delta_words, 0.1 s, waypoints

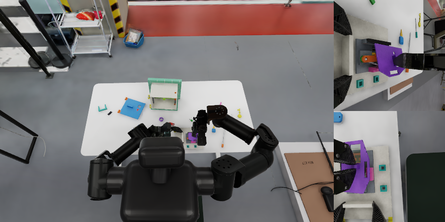R 186 1184 472, 1 100 1, -100 1 3, 8. L 102 1243 482, 86 51 1, 1 0 -100, 70. Camera 1256, -1 87 49, 100 1 0

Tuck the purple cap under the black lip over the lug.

R left 13 up 1 near 1 ccw 2 close 8 L right 0 tipaway 0 close 41
